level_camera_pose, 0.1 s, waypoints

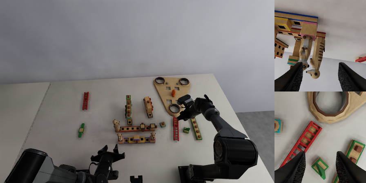R 266 769 412, -11 96 26, 90 -2 44, 42. L -157 769 227, 5 60 80, -99 13 -4, 50. Camera 887, -2 79 62, 100 3 0
R566692353489596526590498544042 L461692307505560580401513496050

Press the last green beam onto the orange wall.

R576695349493596527596499530041 L461692307504560580401513496049
